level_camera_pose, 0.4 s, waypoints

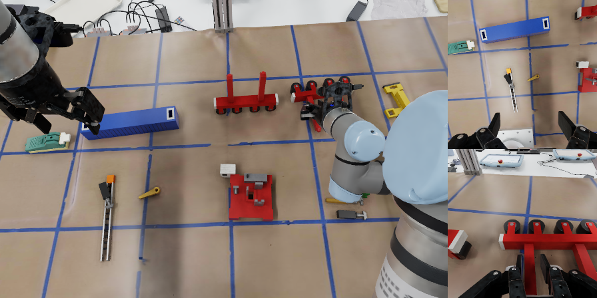R 234 760 486, -10 66 74, 99 0 14, 32. L -298 445 245, -3 100 -7, 100 2 -4, 87. Camera 797, -5 91 41, 100 6 0
R558690371490566574599500514032 L426611311497600493600502496087

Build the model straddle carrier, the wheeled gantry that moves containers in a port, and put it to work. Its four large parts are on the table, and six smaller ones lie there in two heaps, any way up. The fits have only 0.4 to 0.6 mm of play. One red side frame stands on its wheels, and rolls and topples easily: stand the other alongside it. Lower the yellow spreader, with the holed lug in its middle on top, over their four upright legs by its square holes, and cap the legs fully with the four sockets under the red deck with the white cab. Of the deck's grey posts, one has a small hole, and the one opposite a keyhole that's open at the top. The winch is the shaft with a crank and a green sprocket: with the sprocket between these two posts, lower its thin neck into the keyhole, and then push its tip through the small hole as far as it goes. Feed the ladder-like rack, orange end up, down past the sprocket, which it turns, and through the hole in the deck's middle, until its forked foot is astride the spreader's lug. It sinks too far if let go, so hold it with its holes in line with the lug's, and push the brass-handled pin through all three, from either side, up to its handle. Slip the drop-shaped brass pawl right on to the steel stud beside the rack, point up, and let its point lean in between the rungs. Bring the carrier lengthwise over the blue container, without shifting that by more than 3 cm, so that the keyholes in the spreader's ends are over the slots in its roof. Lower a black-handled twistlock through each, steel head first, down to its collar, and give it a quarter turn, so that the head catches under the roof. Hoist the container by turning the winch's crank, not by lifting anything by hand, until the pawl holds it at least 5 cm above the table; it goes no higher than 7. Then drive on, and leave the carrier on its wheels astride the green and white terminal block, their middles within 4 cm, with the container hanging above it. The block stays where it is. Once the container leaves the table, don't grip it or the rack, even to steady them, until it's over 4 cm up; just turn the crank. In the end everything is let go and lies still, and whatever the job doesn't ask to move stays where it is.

R558694376490567574599500514028
